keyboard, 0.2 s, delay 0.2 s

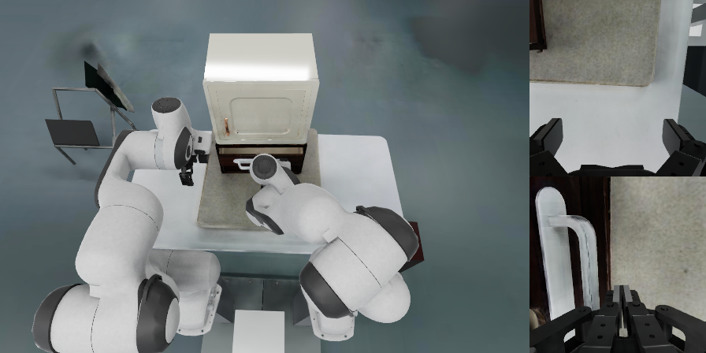R 4 980 568, 0 89 45, 0 45 -89, 2. L -243 864 509, -2 100 0, -1 0 -100, 85. Camera 1163, 1 87 50, 100 -1 0

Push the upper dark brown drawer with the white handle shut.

R> w6 x1
